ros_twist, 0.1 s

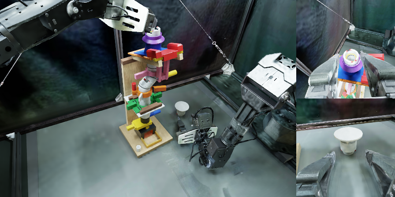R 209 -185 30, 98 -17 -8, -17 -98 0, 53. L 227 -19 441, 39 -85 -36, -91 -42 0, 38. Camera -225 189 633, 67 -32 -67, -42 -91 1

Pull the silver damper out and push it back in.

right_twist: {linear: {x: 0.000, y: 0.000, z: 0.000}, angular: {x: 0.00, y: 0.00, z: 0.00}}
right_gripper: {position: 0.054}
left_twist: {linear: {x: -0.025, y: 0.060, z: 0.018}, angular: {x: 0.00, y: 0.00, z: 0.00}}
left_gripper: {position: 0.038}
